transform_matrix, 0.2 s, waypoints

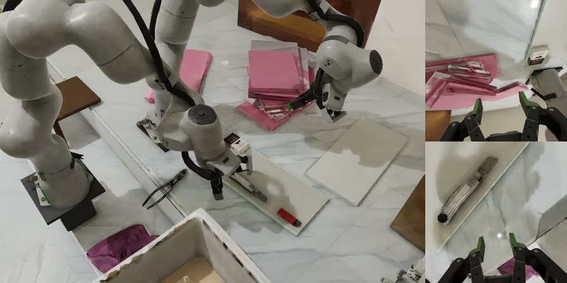R 376 134 79, 3 15 -99, 80 -59 -7, 51. L 327 544 194, -64 -5 -77, 7 -100 0, 73. Camera 879 -331 970, -54 47 -70, 66 75 0
right matrix: 0.596 0.802 0.031 0.376 0.791 -0.594 0.150 0.134 0.138 -0.065 -0.988 0.079; gripper: 0.051
left matrix: 0.764 0.067 -0.642 0.327 0.050 -0.998 -0.045 0.544 -0.643 0.002 -0.766 0.194; gripper: 0.073

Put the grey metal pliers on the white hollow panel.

right matrix: 0.492 0.870 0.035 0.347 0.854 -0.490 0.178 0.114 0.172 -0.058 -0.983 0.079
left matrix: 0.764 0.067 -0.641 0.327 0.050 -0.998 -0.044 0.544 -0.643 0.002 -0.766 0.194
